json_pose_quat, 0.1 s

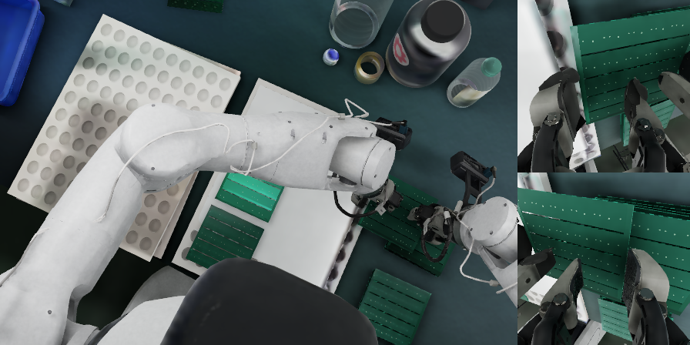R 391 -217 62, 3 36 -93, -6 -93 -36, 38. L 395 -135 61, -2 -37 -93, -6 -93 37, 39. Camera 181 18 1255, 14 6 -99, 41 -91 0
{"right": {"position": [0.391, -0.217, 0.062], "rotation": [0.182, -0.983, 0.035, -0.010], "gripper": 0.038}, "left": {"position": [0.395, -0.135, 0.061], "rotation": [0.187, 0.982, -0.034, -0.006], "gripper": 0.039}}

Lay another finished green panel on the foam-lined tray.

{"right": {"position": [0.399, -0.178, 0.062], "rotation": [0.186, -0.982, 0.028, -0.009], "gripper": 0.037}, "left": {"position": [0.402, -0.106, 0.063], "rotation": [0.192, 0.981, -0.037, -0.006], "gripper": 0.037}}
